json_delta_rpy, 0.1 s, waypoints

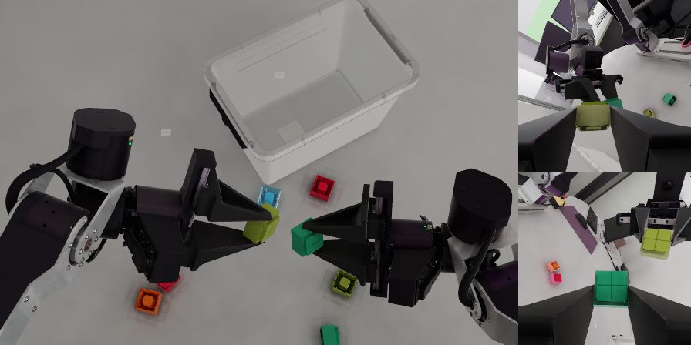R 262 -63 257, 18 97 -18, 50 6 86, 31. L 254 4 324, -5 -93 -35, -50 33 -80, 31. Camera 49 11 946, 40 -2 -92, -5 -100 0

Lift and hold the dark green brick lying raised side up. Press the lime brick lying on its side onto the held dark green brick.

{"right": {"position": {"x": 29.6, "y": -4.7, "z": 41.2}, "rotation": {"roll": 4.3, "pitch": -8.6, "yaw": 2.1}, "grip": 0.00}, "left": {"position": {"x": -10.0, "y": -23.1, "z": 35.2}, "rotation": {"roll": -3.8, "pitch": -6.6, "yaw": -3.7}, "grip": 0.00}}
